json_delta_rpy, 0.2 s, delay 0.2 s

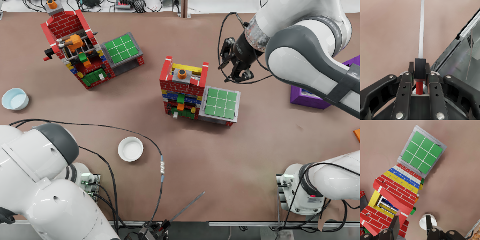R 299 -111 459, 0 28 -96, -91 -40 -12, 42. L -190 88 88, 49 -51 -70, -76 -65 -5, 19. Camera -68 31 1063, 32 0 -95, 1 -100 0

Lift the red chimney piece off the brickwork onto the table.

{"right": {"position": {"x": -0.5, "y": 26.9, "z": -6.3}, "rotation": {"roll": 0.1, "pitch": 1.3, "yaw": -7.6}}, "left": {"grip": 0.00}}
